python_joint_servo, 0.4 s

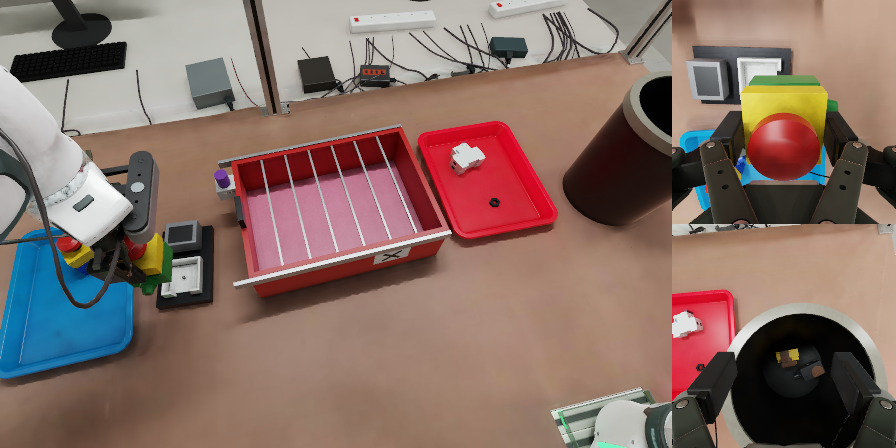R joints -115 72 114 -126 -74 110 25, 543 -770 359, 50 -6 -86, -11 -99 0, 82. L joints -8 -3 -22 -126 0 123 61, 449 256 247, 1 2 -100, -100 5 -1, 63. Camera 143 -7 790, 47 -10 -88, -22 -98 -1
right.servo_j([-2.013, 1.262, 1.993, -2.201, -1.294, 1.916, 0.437])
right.gripper.move(0.082)
left.servo_j([-0.138, -0.049, -0.390, -2.193, -0.003, 2.142, 1.071])
left.gripper.move(0.063)

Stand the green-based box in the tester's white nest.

right.gripper.move(0.083)
left.servo_j([-0.121, 0.133, -0.362, -2.143, 0.059, 2.266, 1.105])
left.gripper.move(0.023)
